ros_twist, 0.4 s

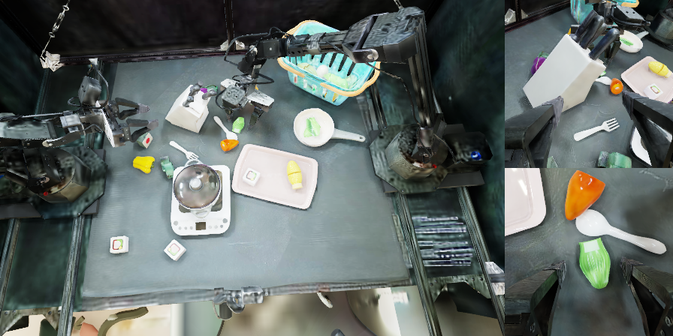R 155 -9 15, -45 29 -85, 55 83 -1, 58. L 115 216 144, 36 -87 -34, -83 -47 31, 62. Camera -300 -20 808, 36 -2 -93, -7 -100 -1

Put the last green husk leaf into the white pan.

right_twist: {linear: {x: 0.012, y: 0.011, z: 0.023}, angular: {x: 0.04, y: -0.02, z: -0.03}}
right_gripper: {position: 0.055}
left_twist: {linear: {x: 0.000, y: 0.000, z: 0.000}, angular: {x: 0.00, y: 0.01, z: 0.00}}
left_gripper: {position: 0.062}
